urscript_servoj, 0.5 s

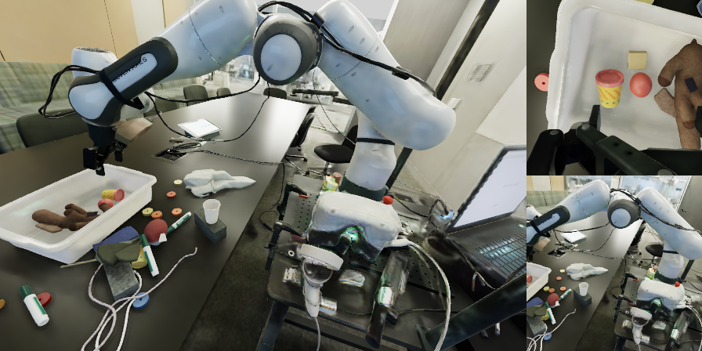R joints 21 58 -13 -68 13 135 -11, 787 170 183, 18 3 -98, -28 96 -2, 84. Camera 193 562 563, 17 -84 -52, -95 -28 15
servoj([0.3719, 1.0131, -0.2284, -1.1822, 0.2288, 2.3601, -0.1877])
rq_move(0)

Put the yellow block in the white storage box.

halt
